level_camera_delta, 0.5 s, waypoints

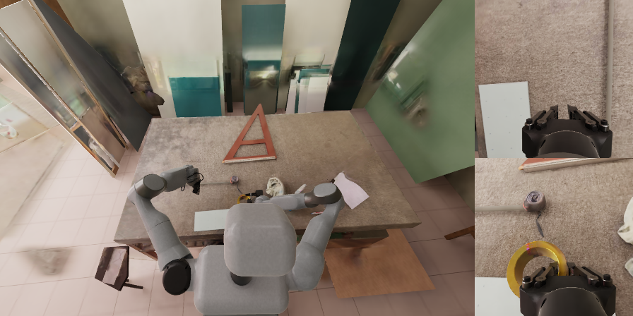R 77 1256 600, -20 85 49, 98 14 15, 17. L -290 1218 640, 1 100 5, -3 -5 100, 20. Camera 1337, -1 79 62, 100 1 0

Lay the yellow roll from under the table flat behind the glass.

R432503544506501495485 L447485448496501500501
